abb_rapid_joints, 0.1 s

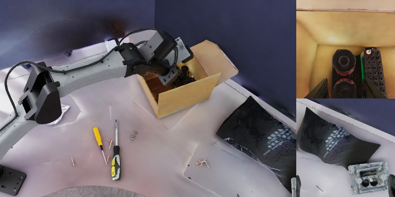R joints -13 77 98 -85 -5 -11, 270 -446 299, 45 -1 -89, -2 -100 1, 98. L joints -42 151 138 -34 2 2, 490 -52 72, 48 -48 -73, -71 -70 -1, 39. Camera -24 -103 811, 46 14 -88, 29 -96 0
T_ROB_R: MoveAbsJ [-12.8,76.7,97.9,-84.6,-5.0,-10.5], vmax, fine, tool0;
T_ROB_R: g_MoveTo 98.2;
T_ROB_L: MoveAbsJ [-42.3,150.6,138.0,-34.5,2.1,2.5], vmax, fine, tool0;
T_ROB_L: g_MoveTo 38.5;

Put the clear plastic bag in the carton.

T_ROB_L: MoveAbsJ [-42.2,151.7,141.4,-39.3,2.5,2.9], vmax, fine, tool0;
T_ROB_L: g_MoveTo 40.1;
